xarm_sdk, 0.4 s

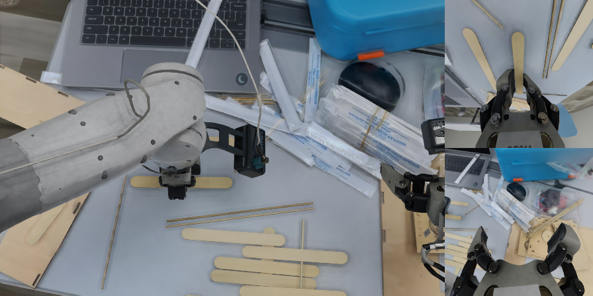R 454 -235 144, 81 13 -58, 16 -99 0, 126. L 462 95 18, 0 0 -100, -100 -1 0, 15. Camera 116 29 1023, 37 1 -93, 2 -100 0
right.set_servo_cartesian([453.7, -235.5, 143.9, -179.8, -54.7, 8.9])
right.set_gripper_position(850)
left.set_servo_cartesian([462.1, 95.3, 18.4, -179.9, -0.1, -89.3])
left.set_gripper_position(103)

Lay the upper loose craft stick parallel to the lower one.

left.set_servo_cartesian([460.5, 94.8, 12.6, -179.8, -0.1, -89.5])
left.set_gripper_position(204)
